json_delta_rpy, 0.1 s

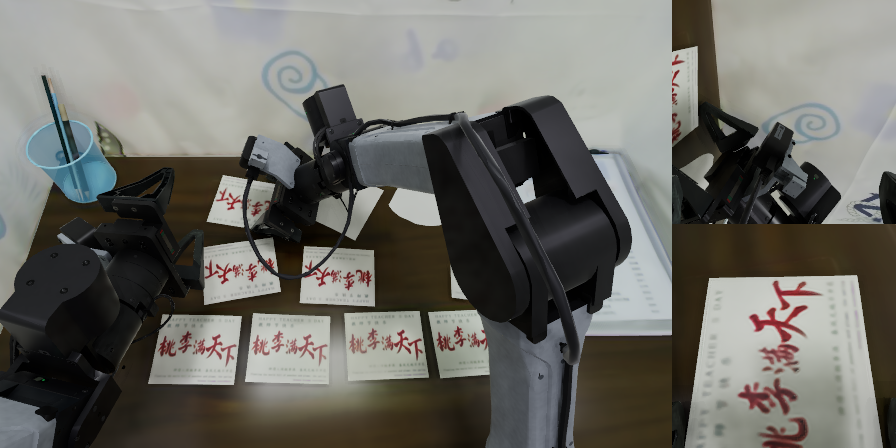R 425 21 14, 17 69 -71, 97 -25 0, 98. L 339 117 142, 92 -30 -23, 28 12 95, 98. Camera 62 -15 580, 48 -11 -87, -11 -99 6

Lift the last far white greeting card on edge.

{"right": {"position": {"x": -0.1, "y": -0.2, "z": 0.3}, "rotation": {"roll": 0.0, "pitch": -0.1, "yaw": 0.1}}}
